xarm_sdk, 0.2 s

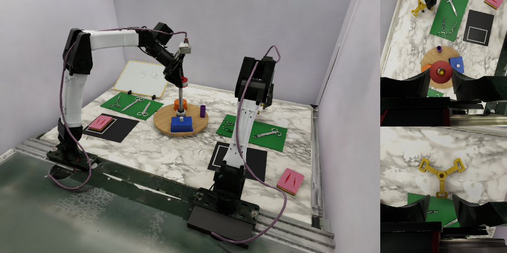R 556 -302 77, 63 8 -77, 12 -99 -1, 65. L 400 12 213, 21 -74 -63, -96 -28 0, 56. Camera -473 -370 673, 75 29 -59, 37 -93 0
right.set_servo_cartesian([556.3, -302.3, 77.1, -179.4, -39.2, 6.4])
right.set_gripper_position(636)
left.set_servo_cartesian([399.9, 12.1, 213.0, 179.6, -50.7, -73.5])
left.set_gripper_position(539)

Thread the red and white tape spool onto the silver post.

right.set_servo_cartesian([556.6, -302.3, 78.7, -179.5, -39.5, 6.7])
right.set_gripper_position(644)
left.set_servo_cartesian([398.8, 13.0, 204.8, 180.9, -52.0, -74.5])
left.set_gripper_position(146)
